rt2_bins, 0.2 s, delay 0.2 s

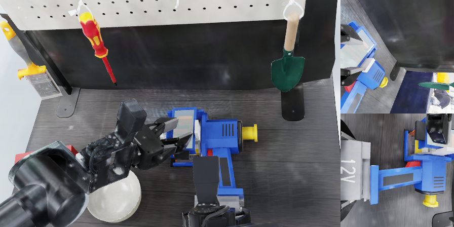R 396 -109 41, 47 2 -88, 7 -100 1, 88. L 551 -22 103, 63 -61 -49, -70 -72 0, 41. Camera 154 -200 856, 49 23 -84, 12 -97 -19

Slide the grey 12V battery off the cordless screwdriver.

0 127 139 128 128 128 128 54 128 128 128 128 127 128 160
